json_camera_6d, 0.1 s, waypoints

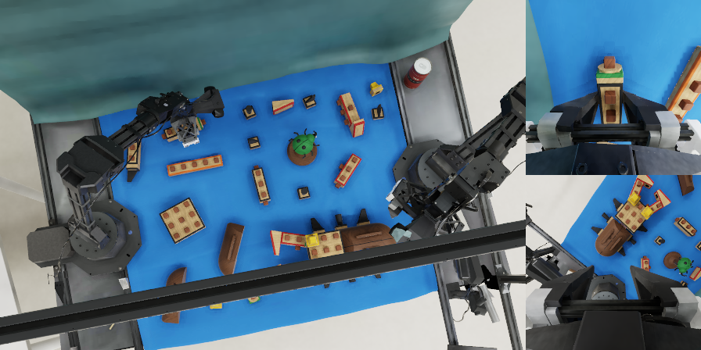R 307 100 1038, -17 36 92, -78 -61 9, 55. L -223 -138 1440, 0 21 98, 35 92 -20, 31. Camera 1399, 0 -21 -98
{"right": {"position": [0.307, 0.100, 1.038], "rotation": [-0.597, 0.704, -0.384, -0.784, -0.614, 0.093], "gripper": 0.055}, "left": {"position": [-0.223, -0.138, 1.440], "rotation": [0.937, -0.342, 0.076, 0.350, 0.916, -0.196], "gripper": 0.031}}

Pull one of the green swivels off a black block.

{"right": {"position": [0.306, 0.099, 1.038], "rotation": [-0.601, 0.701, -0.384, -0.781, -0.617, 0.096], "gripper": 0.055}, "left": {"position": [-0.221, -0.139, 1.440], "rotation": [0.934, -0.352, 0.067, 0.358, 0.914, -0.191], "gripper": 0.000}}
